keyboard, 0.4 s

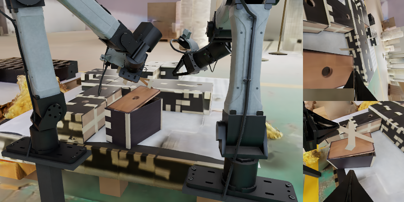R 84 167 859, -73 52 44, 58 14 80, 0. L -69 173 900, -13 43 89, 34 -83 45, 2. Camera 430, 0 30 95, 100 0 0

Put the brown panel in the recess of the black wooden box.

L> d6 w8 k2 j1 x2
